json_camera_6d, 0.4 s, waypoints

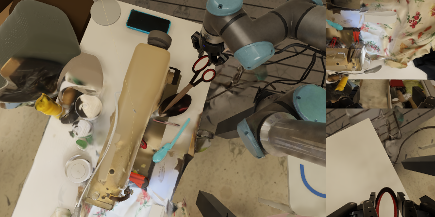R 151 -175 798, 4 22 97, 72 67 -18, 41. L -97 341 348, -46 -1 89, -30 94 -15, 88. Camera 841, 0 -18 -98
{"right": {"position": [0.151, -0.175, 0.798], "rotation": [0.695, -0.708, 0.127, 0.718, 0.671, -0.184], "gripper": 0.041}, "left": {"position": [-0.097, 0.341, 0.348], "rotation": [0.835, 0.335, 0.437, -0.301, 0.942, -0.148], "gripper": 0.088}}

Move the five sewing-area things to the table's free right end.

{"right": {"position": [0.171, -0.313, 0.841], "rotation": [0.390, -0.892, 0.230, 0.920, 0.386, -0.065], "gripper": 0.000}, "left": {"position": [-0.097, 0.341, 0.348], "rotation": [0.835, 0.335, 0.437, -0.301, 0.942, -0.148], "gripper": 0.088}}
